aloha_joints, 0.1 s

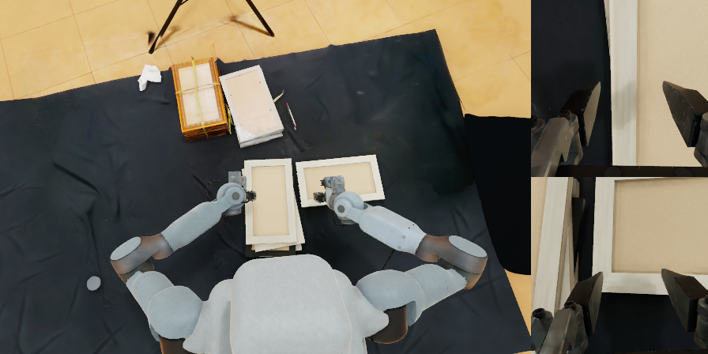R joints -41 33 -33 103 92 -26 38, 412 -228 140, 40 12 -91, 8 -99 -10, 51. L joints 28 -54 39 -94 -110 31 -60, 428 82 138, 23 -12 -96, -6 -99 11, 52. Camera 71 17 1495, 31 -2 -95, -10 -99 -2
[0.495, -0.939, 0.682, -1.646, -1.926, 0.542, -1.044, 0.51, -0.715, 0.578, -0.574, 1.802, 1.600, -0.446, 0.669, 0.50]

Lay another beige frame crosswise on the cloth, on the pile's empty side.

[0.510, -0.961, 0.703, -1.581, -1.868, 0.530, -0.978, 0.51, -0.714, 0.578, -0.574, 1.802, 1.600, -0.446, 0.669, 0.51]
